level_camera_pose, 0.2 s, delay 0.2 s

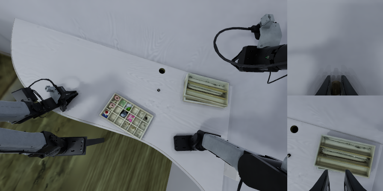R 338 355 233, 1 88 47, 100 -1 -1, 20. L -307 656 202, 67 43 61, 66 1 -75, 12. Camera 668, 7 95 29, 100 -7 0
R584589308501588547600499499020 L423664301567543561566501425012

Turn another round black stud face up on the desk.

R584589308502588547600499499019 L423665300567544560567500425026
